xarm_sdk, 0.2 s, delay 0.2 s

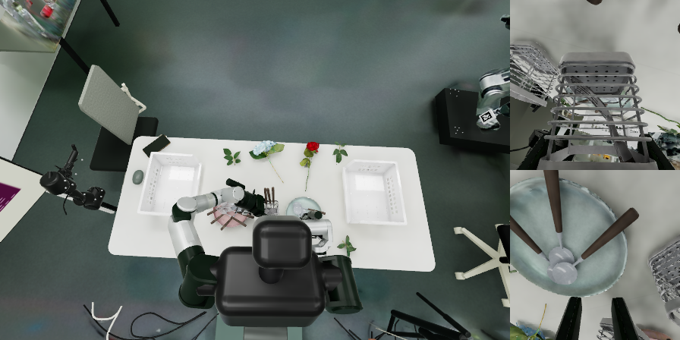R 241 -195 117, 21 10 -97, -81 58 -12, 26. L 312 -12 138, -14 -72 -68, 96 6 -26, 78. Camera 49 44 1434, 35 0 -94, 1 -100 0
right.set_servo_cartesian([240.5, -195.0, 116.7, -173.2, 11.4, -124.5])
right.set_gripper_position(258)
left.set_servo_cartesian([312.2, -11.7, 137.9, -159.1, 43.1, 108.1])
left.set_gripper_position(770)

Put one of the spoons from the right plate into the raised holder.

right.set_servo_cartesian([194.4, -225.2, 102.2, -179.9, 0.3, -158.4])
right.set_gripper_position(262)
left.set_servo_cartesian([312.3, -11.7, 138.0, -159.2, 43.0, 107.9])
left.set_gripper_position(357)
